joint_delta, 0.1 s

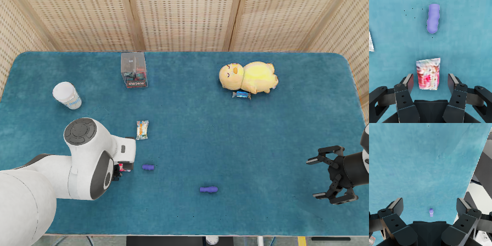R joints 6 0 -40 -140 25 117 -4, 364 -400 151, -6 50 -86, -100 1 8, 85. L joints -25 12 15 -150 -8 160 41, 424 188 36, -2 1 -100, -100 -2 2, 56. Camera 255 -50 858, 36 2 -93, 1 -100 -2

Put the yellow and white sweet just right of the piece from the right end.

L494442512521542430502500
